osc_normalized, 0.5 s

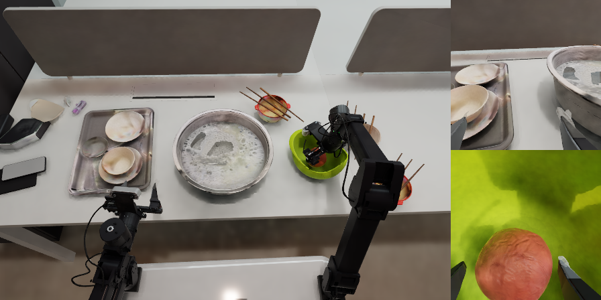R 439 -313 59, 15 11 -98, 57 -82 0, 88. L 245 286 148, 99 -4 -10, -4 -100 0, 88. Camera -97 24 915, 54 1 -84, 4 -100 2

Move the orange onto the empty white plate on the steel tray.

[0.009, 0.004, -0.041, 0.000, 0.000, 0.000, -1.00, 0.000, 0.000, 0.000, 0.000, 0.000, 0.000, -1.00]
